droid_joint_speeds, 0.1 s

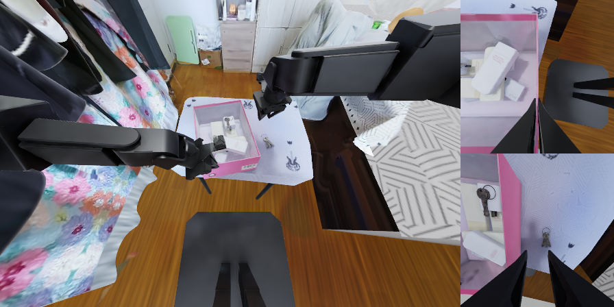R joints -85 28 99 -102 -99 -58 64, 566 -101 133, 11 3 -99, 28 -96 1, 34. L joints 71 -48 -106 128 62 6 -40, 387 71 96, 11 -56 -82, -98 -19 0, 3. Torso joints 120. Base. Camera 220 24 472, 49 0 -87, 0 -100 0

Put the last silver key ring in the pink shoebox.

[0.13, 0.25, 0.09, -0.10, 0.18, 0.21, -0.26, 0.66, 0.00, 0.00, 0.00, 0.00, 0.00, 0.00, 0.00, 1.00, 0.000, 0.000, 0.000, 0.00]
